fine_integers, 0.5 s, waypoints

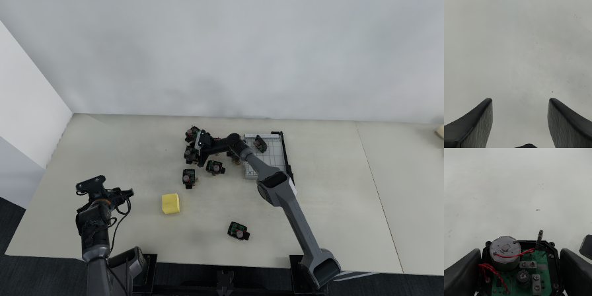R 460 157 42, 10 86 -50, 99 -12 0, 64. L 197 386 171, 58 28 -77, 44 -90 0, 45. Camera -94 -2 937, 54 2 -84, 4 -100 0
45976,15745,4211,-16976,-14983,-9743,6435,19722,38639,17085,-27408,-6274,-9977,4548

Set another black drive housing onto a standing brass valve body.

45955,15942,4391,-16981,-14979,-9836,5024,19745,38634,17064,-27415,-6283,-9976,4544
